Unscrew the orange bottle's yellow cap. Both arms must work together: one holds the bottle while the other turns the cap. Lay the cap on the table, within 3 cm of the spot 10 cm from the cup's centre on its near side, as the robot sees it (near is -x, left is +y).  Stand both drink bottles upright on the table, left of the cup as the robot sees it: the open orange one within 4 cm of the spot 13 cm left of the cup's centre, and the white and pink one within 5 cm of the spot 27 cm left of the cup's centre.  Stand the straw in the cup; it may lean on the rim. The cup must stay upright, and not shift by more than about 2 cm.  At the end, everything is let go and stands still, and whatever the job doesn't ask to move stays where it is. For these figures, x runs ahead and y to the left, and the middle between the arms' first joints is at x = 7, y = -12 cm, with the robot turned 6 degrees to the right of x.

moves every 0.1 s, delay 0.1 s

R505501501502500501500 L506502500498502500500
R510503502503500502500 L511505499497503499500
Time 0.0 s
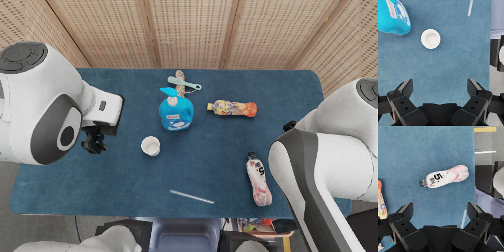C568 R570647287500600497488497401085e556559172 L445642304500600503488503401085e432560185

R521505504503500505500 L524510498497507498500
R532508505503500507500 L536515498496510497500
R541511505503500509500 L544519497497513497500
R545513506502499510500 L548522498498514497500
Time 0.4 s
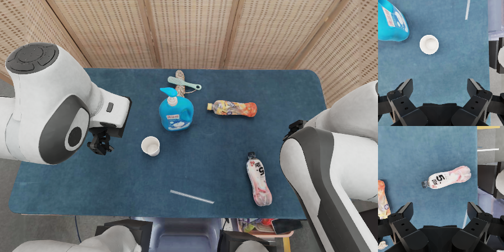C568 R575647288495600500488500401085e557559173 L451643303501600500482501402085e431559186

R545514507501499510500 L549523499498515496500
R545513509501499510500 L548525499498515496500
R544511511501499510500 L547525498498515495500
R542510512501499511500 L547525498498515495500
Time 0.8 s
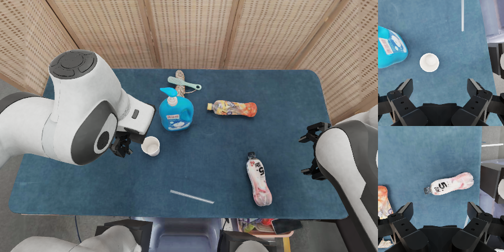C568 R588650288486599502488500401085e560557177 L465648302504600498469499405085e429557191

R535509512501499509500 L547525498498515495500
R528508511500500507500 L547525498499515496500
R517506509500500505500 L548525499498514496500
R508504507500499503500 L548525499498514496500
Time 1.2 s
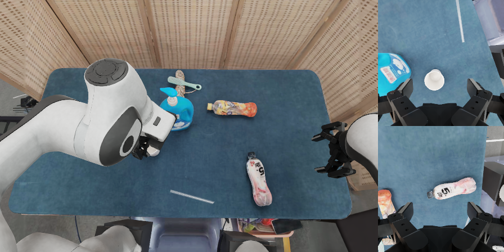C568 R598652290478598503488500401085e563555184 L478654301508600496456500410085e429555198

R503502505 L549524499498515496500
R501501503 L549523501498515496500
R501501502 L550523501497515496500
R500501502 L550523501497515496500
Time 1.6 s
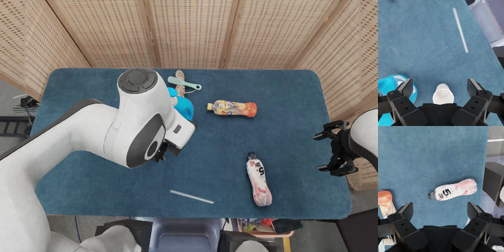C568 R599652291477597502488500401085e564554187 L491660299510599493444500417085e432553206

R501501501 L551523501496514496500
R501502501 L551523502496514496500
L551524502496514496500
L551524502497515497500
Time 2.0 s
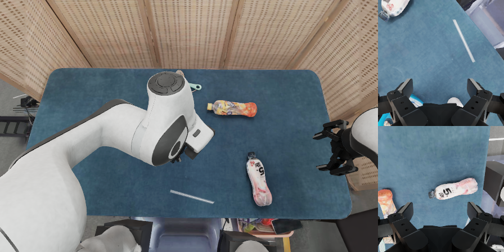C568 R599653291476597503489500401085e564554187 L504665298512599489433500426085e437551216

L552525501497515497500
L552525501496515497500
L553525501496514496500
L553525501496514496500
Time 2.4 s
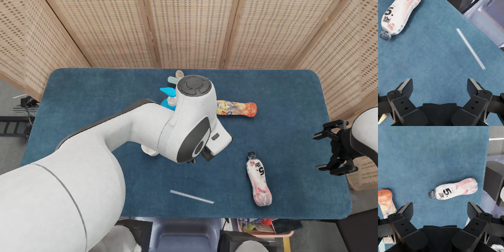C568 R599653291476597502489500401085e564554188 L517670297512598484423499436085e443552226

L552525501496514496500
L553525501496515497500
L553525501496515497500
L553525501495514497500
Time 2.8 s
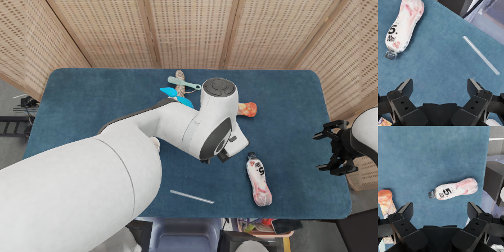C568 R599653291476597502489500401085e564554188 L530676296512597480415499447085e451554235

L553526501495514497500
L552526501495515497500
L551526500495515498500
L551525499495515498500
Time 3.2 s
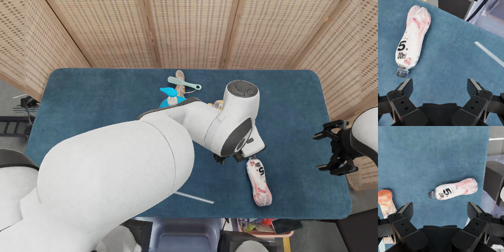C568 R599653291476597502489500401085e564554188 L544682295512596475409500459085e460559245

L549525499495515499500
L545523499495515500500
L535519500496512501500
L529517501496511501500
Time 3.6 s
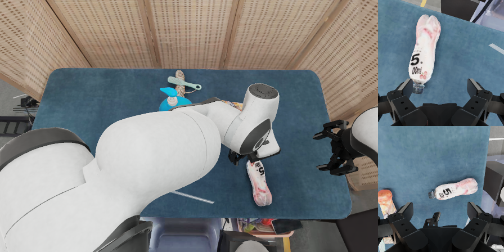C568 R599653291476597502489500401085e564554188 L558687293510595470404501471085e468565253

L524515501497510501500
L521513500497509501500
L518512500497508501500
L516510499497507501500
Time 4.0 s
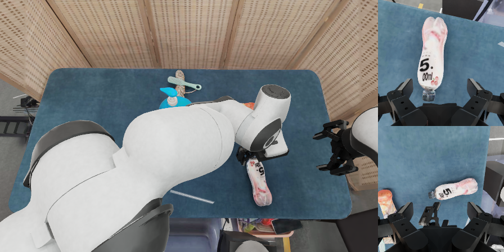C568 R599653291476597502489500401085e564554188 L565690293508594468402501478085e474570257

L511508500498506501500
L510508500498505501500
L509507499498505501500
L509508499498505501500
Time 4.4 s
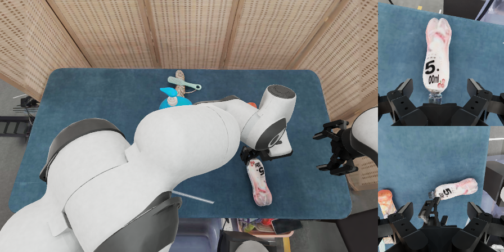C568 R599653291476597502489500401085e564554188 L569692293508594466402501481085e476573259

L510508498499506502500
L507507499499505502500
L505506499499504502500
L502505499499503501500
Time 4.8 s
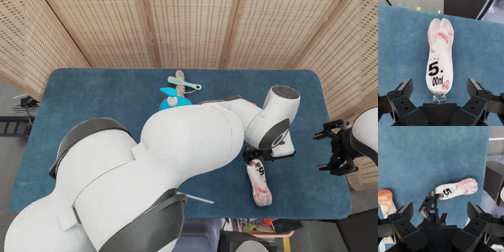C568 R599653291476597503489500401085e564554188 L571693293507594466401501484085e478575260

L500504500499503501500
L500504500499503501500
L500504500499503501500
L500503500
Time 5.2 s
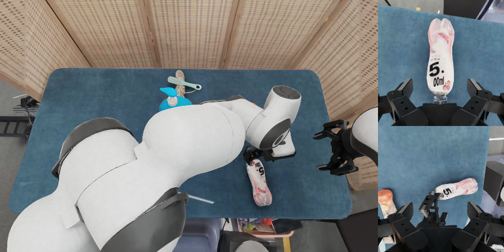C568 R599653292476597503489500401085e564554188 L571693293506594465401501485085e478575261

L500503500
hold
hold
hold
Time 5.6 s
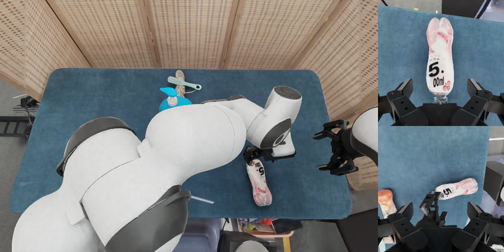C568 R599653292476597503489500401085e564554188 L571694293505593465401500487085e479576261

hold
hold
hold
hold
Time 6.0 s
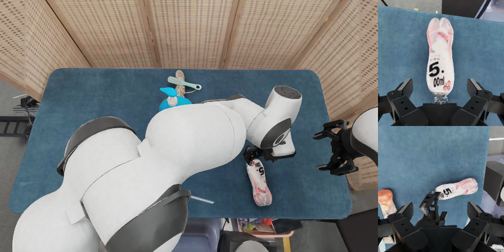C568 R599653292476597503489500401085e564554188 L571694293505593464401500487085e479577262

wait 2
L500504497
L500510495
L501522491
L501533487
L503542485
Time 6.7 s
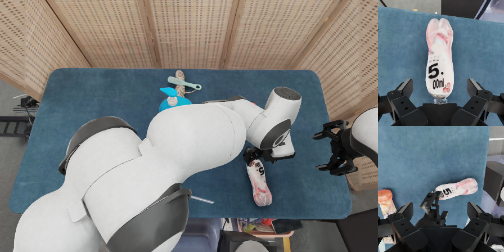C568 R599653291476597503489500401085e564554188 L571697291504593463401499487085e480578263

L504547485
L505544486
L505538488503499499500
L505527493503499499500
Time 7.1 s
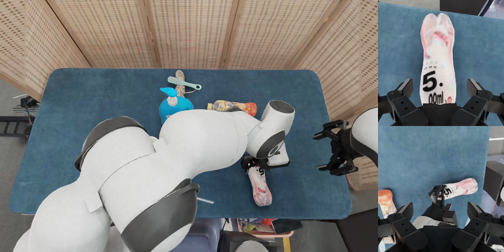C568 R599653291476597503489500401085e564554187 L571710286503592462401498487085e483582264

L504518496503499499500
L503510500503498499500
L503506501503498499500
L503505502503498499500
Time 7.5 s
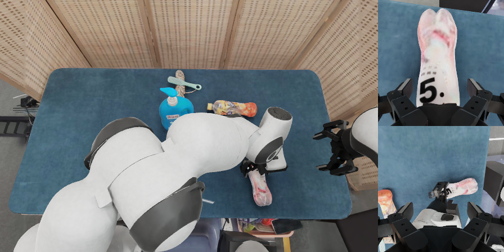C568 R599653291476597503489500401085e564554187 L571713285503592462401498488085e484584265

L503505502503498499500
L503505502503498499460
L502505501503498499460
L500504500502499500460
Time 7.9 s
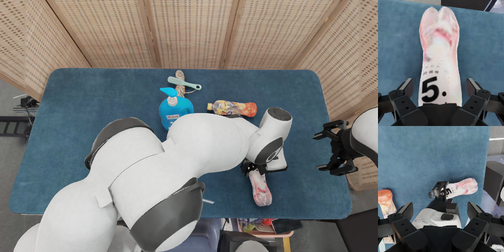C568 R599653291476597503489500401085e564554187 L572714285504593463401499487077e485584265

L499503500501499500460
L498502501501499501460
L498501501501499501460
L497496501501499501460
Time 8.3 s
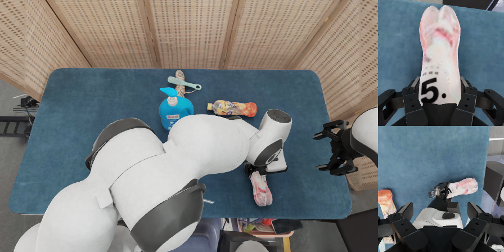C568 R599653291476597503489500401085e564554187 L573714285505593464401500487056e485584265

L495489501501499500460
L488476503503496501490
L481463504505494501490
L480461503505494501490
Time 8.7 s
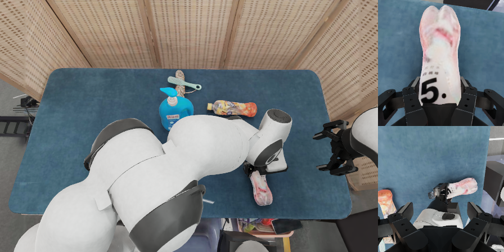C568 R599653291476597503489500401085e564554187 L572713286505594466401500484056e484583264

L473456502506492501490
L468455502508490502490
L466460501508489502490
L462460502509488503490
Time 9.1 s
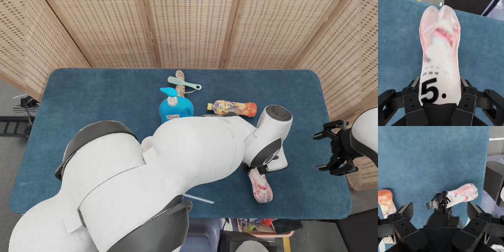C568 R599653291476597503489500401085e564554187 L567703288507596472403500476056e479574258

L458461502510486503490
L465469500508489503490
L462469500508489503490
L460469501509488504490
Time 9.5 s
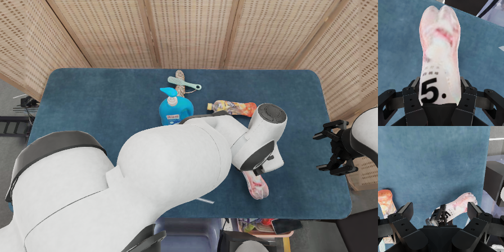C568 R599653291476597503489500401085e564554187 L557693290507598482407500463056e470564249

L456469503510486505490
L453468503510485506490
L451468503510485506490
L449469503510484506490
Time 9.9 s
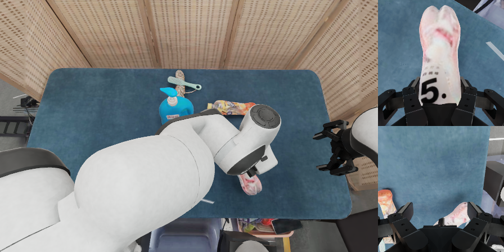C568 R599653291476597503489500401085e564554187 L548687292504599491413499451056e463559243

L450470502510485506490
L448472502510485507490
L447473502509485508490
L447474502508485508490
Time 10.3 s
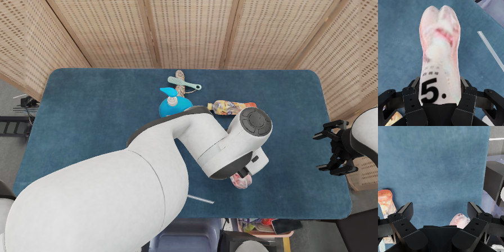C568 R599653291476597503489500401085e564554187 L535680294499600502421501438056e454555235

L445475502507484509490
L443476503507484510490
L442477504507484510490
L442478504507484511490
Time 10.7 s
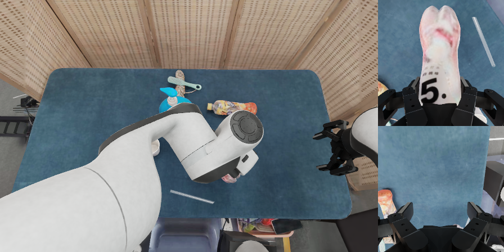C568 R599653291476597503489500401085e564554187 L523674296492599509432501427056e447552228

L441478505506483511490
L442479504506484511490
L442480504506484511490
L442481504506484512490
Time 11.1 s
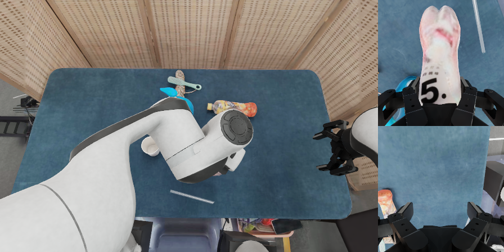C568 R599653291476597503489500401085e564554187 L508670299481597514444501417056e441551222

L443482504505484512490
L443483504505483513490
L442483504504483513490
L443484504504484513490
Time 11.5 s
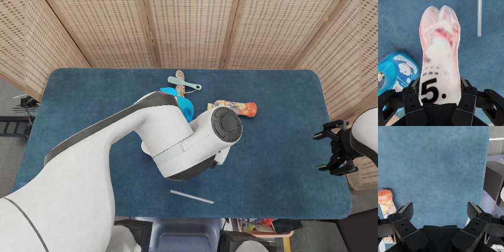C568 R599653291476597503489500401085e564554187 L494666301469594515457500410056e438551218

L443484503504484513490
L443485503503483513490
L444486502503483513490
L444486503502483514490
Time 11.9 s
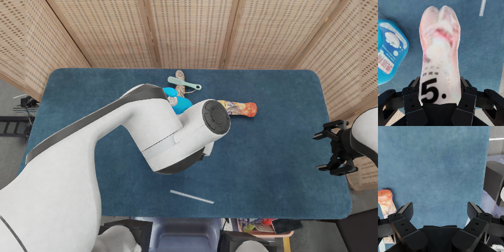C568 R599653291476597503489500401085e564554187 L479664304458590513472500404056e436551215

L443487503502484514490
L444487503501484514490
L445488503500484514490
L446489503500483514490
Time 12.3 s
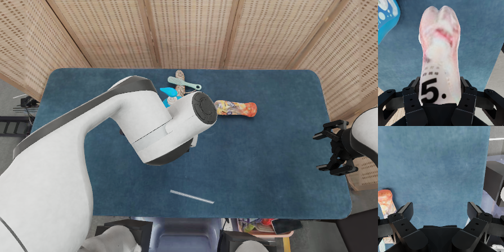C568 R599653291476597503489500401085e564554187 L465662306446584508487501401056e437551215

L446490504499483514490
L446492505498483514490
R497502504500500499500 L447493506497483514490
R494504507500500498500 L448494507497482514490
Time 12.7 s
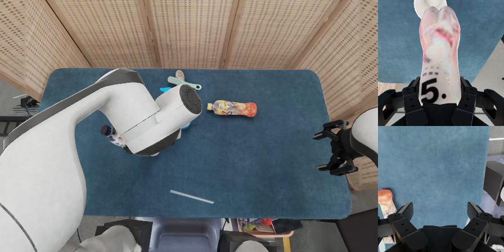C568 R599653291476597503489500401085e564554188 L450660307436577500502501400056e438551217

R486510516499500496500 L448495507496482514490
R479515523499500494500 L448496508496482514490
R474519529498500493500 L449497508495482514490
R472522533498500493500 L449499507494482514490
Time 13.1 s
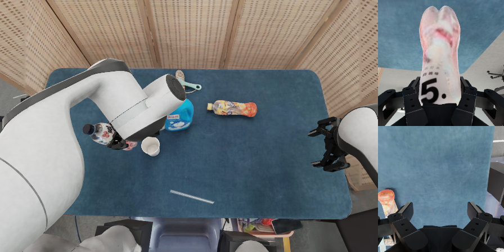C568 R596654295480598504489501401085e564553189 L435661309429570488518502402056e439551224

R472524534497499492500 L449500507494482514490
R473524534497499492500 L450501507494482513490
R474524534497499492500 L451503507493482513490
R476523535497500492500 L452505507492482513490
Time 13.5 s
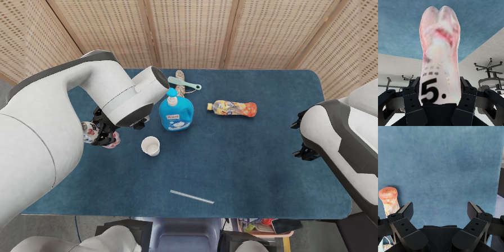C568 R586660304487599503489501401085e563552197 L420662310425561475533501406056e440552234

R477521537498500492500 L453509507492482513490
R477520539498499491500 L455512507491482513490
R476521540497499491500 L458517506491482513490
R475521541497499491500 L460521505490482513490
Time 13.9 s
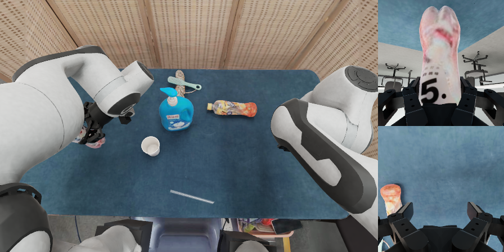C568 R579666312495600502490502401085e563551206 L407667312425553460547501412056e441556247

R475522541497500491500 L467527504490483512490
R475523542497500491500 L473532503490483511490
R475523542497500491500 L482533502492486509490
R475524543498499491500 L489534501493488508490
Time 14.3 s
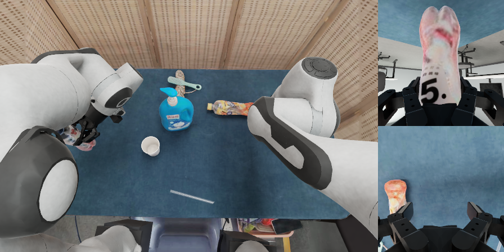C568 R570671321503600501490501401085e561552217 L397676312427543447559501419056e441563262

R475524543498499491500 L496525500494491505490
R475524543498500492500 L500518499495493503490
R474525544498500491500 L502507499496494502490
R473526545498500491500 L502500499497494501490
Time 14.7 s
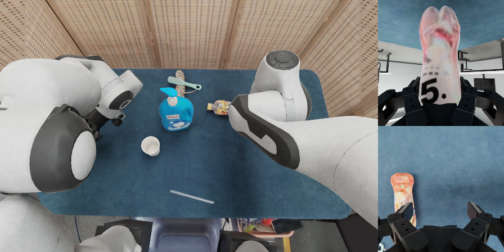C568 R563677331511599500491501400085e560554229 L395686313427537442562501422056e441569272

R474525544497500491500 L503496499497495500490
R474526544497500491500 L502495498497495500490
R475526543497500490500 L502495497497495500490
R477525541496500490500 L502495496497495500490
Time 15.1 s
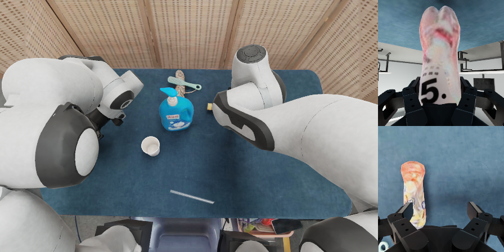C568 R554682341518598501492502400085e557559241 L395686313428537442563501422056e441571273

R478524539496501489500 L501497497497496500490
R480522537496501490500 L501498499498497500490
R485518531497501491500
R488516528497501492500 L501504500
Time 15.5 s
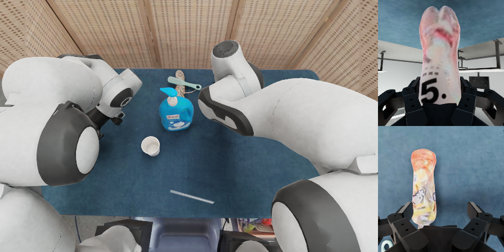C568 R546688350525597500492502400085e554564252 L395685312430536438566501425056e441571274

R492514524497501492500 L501507500
R494512522497501493500 L501509500
R495511519497501493500 L501510500
R496510517498500493500 L501509501
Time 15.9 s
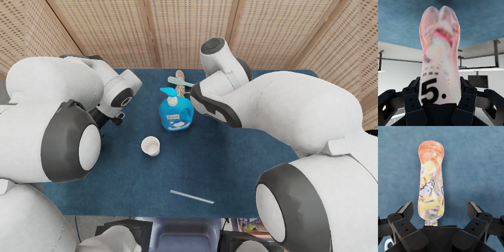C568 R543691355528596499492501400085e551569258 L395687312430535437567500426056e441573276

R499509513498500494500 L501507501
R499508512498500494500 L501507501
R500507511498501494500 L501508501
R500507512498501494500 L501509502
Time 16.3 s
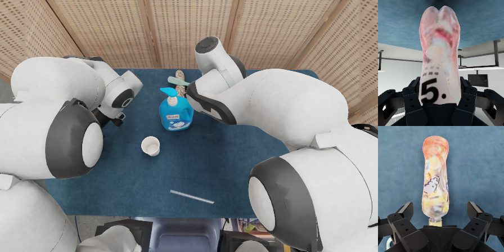C568 R541693358530595499493501400085e550572260 L395688312430534437567499426056e441574277

R500507512498501494500 L501509502
R501507510498501494500 L501508502
R503506507498501495500 L501507502
R504505506498501495500 L501506502503501499490
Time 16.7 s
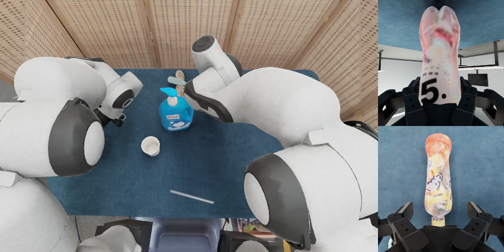C568 R539694360531595499492501400085e549573262 L395689312430533437567499426056e441575278

R505504505498500495500 L501505502503501499490
R505503504498500495500 L501504501503501499490
R505503504498500495500 L501503500
R503504504498501496500
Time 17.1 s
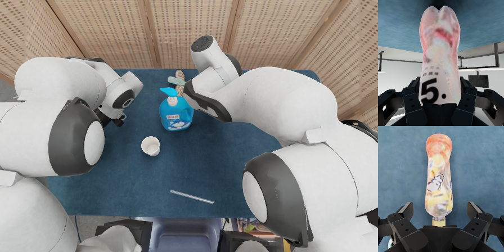C568 R540694360532595498493501400085e549574263 L395690313430535437567499425056e441575278

R502503503
R501502503 L500499498
L499499498
L499498498
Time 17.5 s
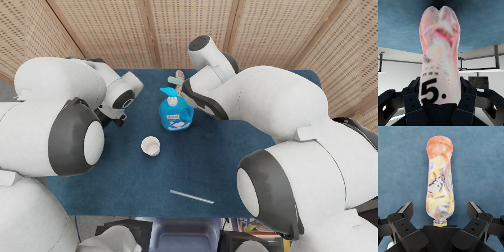C568 R540695362535593497492499400085e547576265 L396691313430535438567500425056e441575278

L499498498
R500499498 L499498499
R500499498 L499498500
R500499498 L499498501
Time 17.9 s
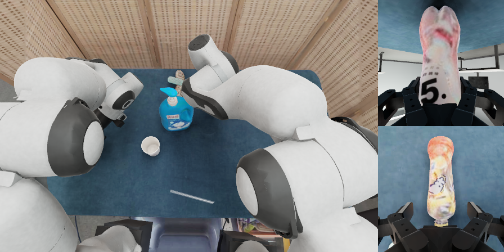C568 R540695362535593497492500400085e547576265 L396691312430536438567500425056e441574278

R500499498 L499498501
R500499498
R500499498
R500499498
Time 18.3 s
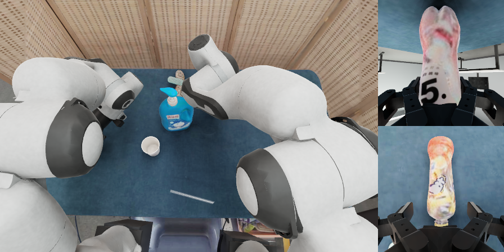C568 R540695362535593497492500400085e547576265 L396691312430536438566500425056e441574277

R500499498
R500499498
R500499498
R500499498
R500499498
R500499498
R502505497
R504510497
R508522497
R512532499
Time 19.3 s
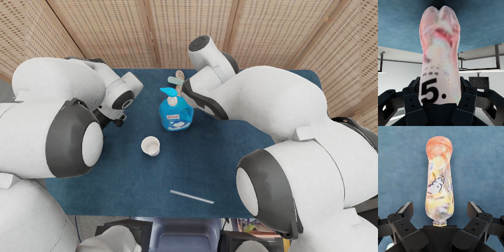C568 R541696361536593496492499400085e547576265 L395690312430536438566500425056e441574277

R515541502
R517548504
R515547506
R513543507
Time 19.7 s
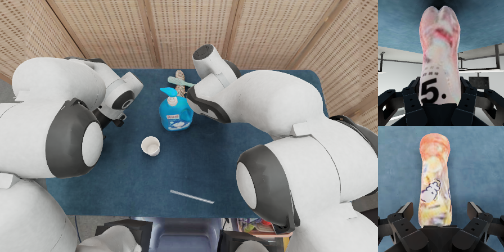C568 R545704358536593495491498400085e548578267 L395690312430536438566500425056e441574277

R508532508
R504522509503499501500
R502514509503499501500
R501510509503499501500
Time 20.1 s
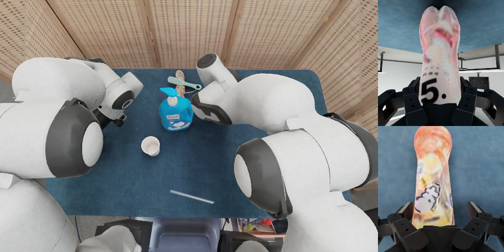C568 R548712358536593494491497400085e548582270 L395690312430536438566500425056e441574277

R501508509
R501509508
R501509508502499501460
R501509508502499501460
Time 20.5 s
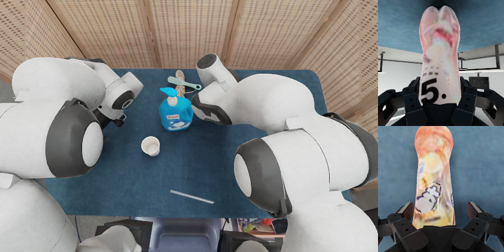C568 R548713358535593495492498400083e548582270 L395690312430536438566500425056e441574277

R501508507502500500460
R501507505501500500460
R500504504501500500460
R500503503500500500460
